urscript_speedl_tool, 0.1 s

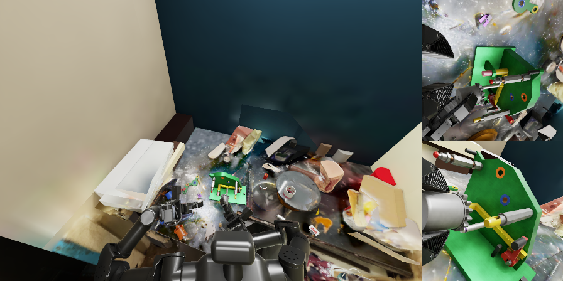R 86 1095 502, -24 38 90, 58 80 -18, 54. L -80 1008 446, 57 67 48, 81 -55 -20, 35. Camera 1192, 0 71 70, 100 0 0

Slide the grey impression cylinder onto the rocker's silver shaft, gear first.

speedl(in_tool([-0.014, 0.034, -0.002, 0.02, 0.06, -0.10]), a=5) # right
rq_move(222) # right
speedl(in_tool([0.000, 0.000, 0.000, 0.00, 0.00, 0.00]), a=5) # left
rq_move(167) # left
